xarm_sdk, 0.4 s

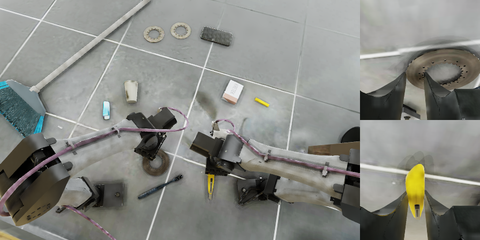R 67 -113 26, 0 2 -100, -14 -99 -2, 21. L 136 121 18, 0 0 -100, -49 -87 0, 25. Camera 30 21 737, 32 -3 -95, -3 -100 2
right.set_servo_cartesian([66.9, -113.1, 25.7, -178.7, 0.0, -8.1])
right.set_gripper_position(209)
left.set_servo_cartesian([135.6, 121.3, 17.8, 179.8, 0.0, -29.3])
left.set_gripper_position(241)

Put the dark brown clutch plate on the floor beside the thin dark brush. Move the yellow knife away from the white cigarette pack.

right.set_servo_cartesian([63.5, -118.2, 17.3, -180.1, 0.3, -8.1])
right.set_gripper_position(0)
left.set_servo_cartesian([134.3, 121.8, 17.0, 179.8, 0.2, -29.3])
left.set_gripper_position(0)
